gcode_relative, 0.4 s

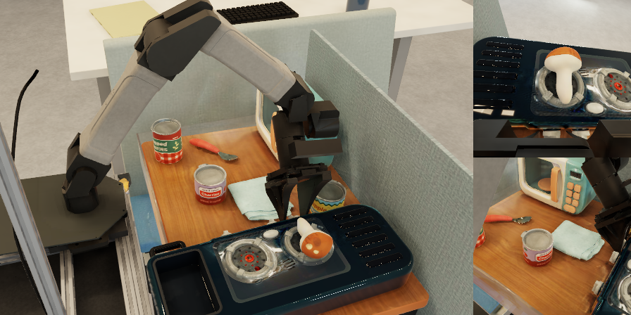R 376 -132 31, -10 -74 -67, -99 -1 15, 41. Camera 52 -715 692, 26 74 -62, 95 -33 1

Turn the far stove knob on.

G91 G1 X-1.0 Y-1.1 Z0.0 A0.0 B0.0 C0.0 S41.2
